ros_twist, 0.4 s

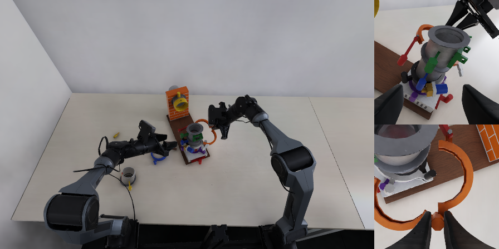R 412 -64 155, 18 41 -89, 98 1 21, 12. L 307 126 198, 49 -73 -47, -67 -66 34, 60. Camera -117 41 929, 57 2 -82, 3 -100 0

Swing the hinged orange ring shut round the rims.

right_twist: {linear: {x: 0.003, y: -0.004, z: 0.002}, angular: {x: 0.01, y: 0.01, z: 0.00}}
right_gripper: {position: 0.000}
left_twist: {linear: {x: 0.000, y: 0.000, z: 0.000}, angular: {x: 0.00, y: 0.00, z: 0.00}}
left_gripper: {position: 0.060}
